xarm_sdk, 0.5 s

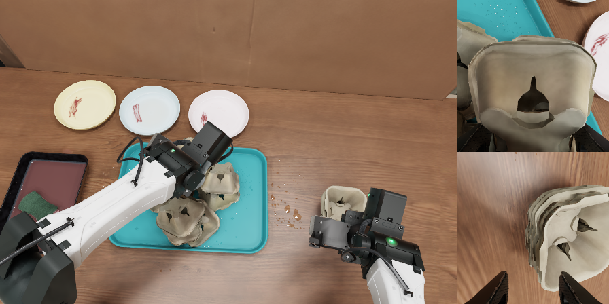R 264 -315 114, 39 -11 -91, 91 -5 40, 37. L 385 66 145, 50 17 -85, 80 -47 38, 58. Camera 51 -42 847, 47 2 -88, 7 -100 2
right.set_servo_cartesian([264.1, -315.0, 114.2, 156.2, 4.8, 84.8])
right.set_gripper_position(334)
left.set_servo_cartesian([384.8, 66.2, 145.4, 156.1, -21.5, 68.7])
left.set_gripper_position(525)

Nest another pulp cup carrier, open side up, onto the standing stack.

right.set_servo_cartesian([275.5, -256.4, 175.5, 148.5, -18.2, 86.1])
right.set_gripper_position(344)
left.set_servo_cartesian([349.8, 49.2, 206.0, 139.5, -10.3, 59.6])
left.set_gripper_position(155)
